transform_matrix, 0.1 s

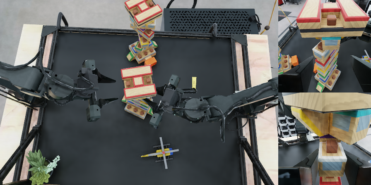R -15 -21 239, 39 91 -14, 92 -39 0, 31. L -23 84 285, 19 -87 -45, -98 -21 -1, 56. Camera -223 -13 959, 28 2 -96, 5 -100 0
right matrix: 0.055 0.920 0.387 -0.015 0.131 -0.391 0.911 -0.021 0.990 0.001 -0.142 0.239; gripper: 0.031
left matrix: 0.088 -0.978 0.187 -0.023 -0.438 -0.206 -0.875 0.084 0.894 -0.005 -0.447 0.285; gripper: 0.056

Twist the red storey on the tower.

right matrix: 0.055 0.921 0.387 -0.015 0.131 -0.391 0.911 -0.022 0.990 0.001 -0.142 0.239; gripper: 0.000
left matrix: 0.097 -0.978 0.187 -0.024 -0.440 -0.211 -0.873 0.088 0.893 0.002 -0.450 0.285; gripper: 0.058
